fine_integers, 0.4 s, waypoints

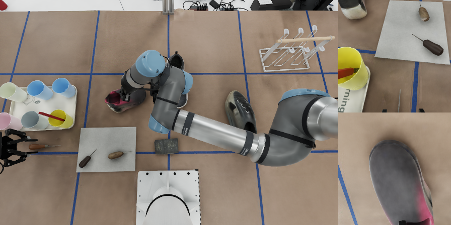R 457 195 120, 8 48 -87, -100 5 -6, 0. L 228 546 97, 12 -49 -86, -99 -15 -5, 46. Camera 150 0 859, 27 -1 -96, -1 -100 1
45749,19462,11993,-18781,19421,4269,32,22804,54609,9741,20871,-18201,6154,4645

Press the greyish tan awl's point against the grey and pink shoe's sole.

45531,19385,11091,-18796,19447,4255,3,22804,54614,9738,20888,-18207,6128,4623
